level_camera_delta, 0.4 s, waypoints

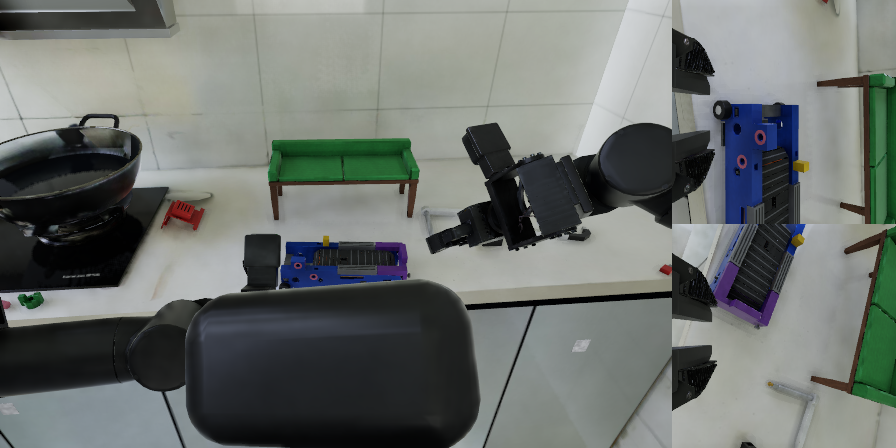R 191 429 588, -24 73 64, 93 -2 36, 22. L -98 525 560, 3 50 86, 100 0 -3, 33. Camera 562, 0 55 83, 100 0 0

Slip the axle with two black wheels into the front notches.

R561465483493472498501 L493470502506546494501
